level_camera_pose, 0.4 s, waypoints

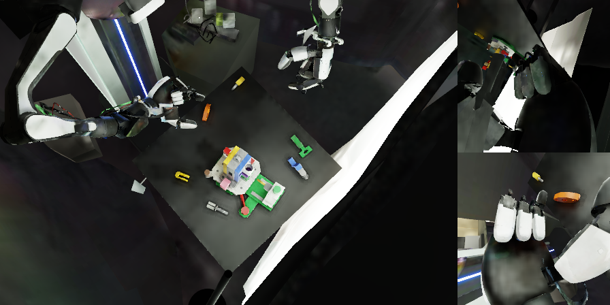R -96 1161 467, 74 63 -23, -20 -13 -97, 75, tips 32 126 71, 38 24 79, 22 74 5, 36 74 -9, 47 74 -25. L 181 1109 555, -80 14 -58, 49 71 -51, 54, tips 43 -113 77, 42 -32 80, 28 -73 16, 41 -70 3, 56 -67 -11. Camera 1244, 0 96 27, 100 0 0
R476790367574563477480487403075t500500500i500500500m500500500r500500500l500500500 L545777389420514442549571449054t500500500i500500500m500500500r500500500l500500500

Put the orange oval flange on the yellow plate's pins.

R480798371568571482474500403080 L545777389420514442549571450060i500499500
